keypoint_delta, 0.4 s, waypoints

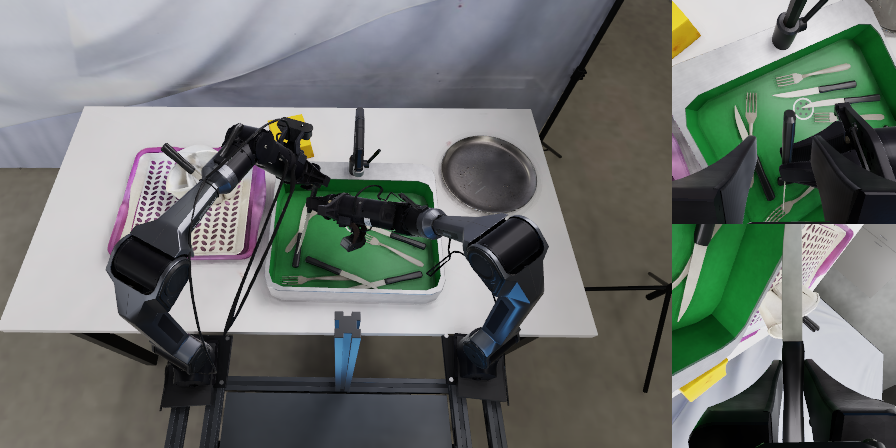R -50 805 482, -86 34 38, -50 -71 -50, 15. L -61 748 511, 38 88 28, 84 -20 -50, 42. Camera 974, 0 88 47, 100 0 0

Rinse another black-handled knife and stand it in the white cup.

R499500499491489491507511506 L509520505500500497500501497
